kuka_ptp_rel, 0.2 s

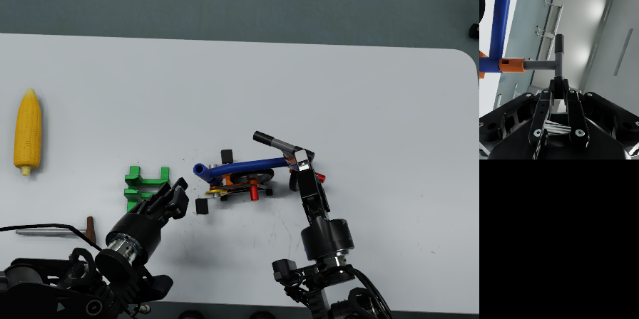R joints -5 -12 51 111 94 24 9, 416 -128 229, 97 25 -2, -5 28 96, 16. L joints -63 35 13 -119 -128 -45 -34, 386 93 146, 75 -35 -55, -8 79 -61, 36. Camera 158 -27 1044, 30 0 -95, 1 -100 0

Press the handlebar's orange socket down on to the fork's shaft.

R: PTP_REL {A1 0.61, A2 0.34, A3 -0.38, A4 1.54, A5 -1.33, A6 0.56, A7 3.34}
R: GRIP(0.0)
L: GRIP(36.8)
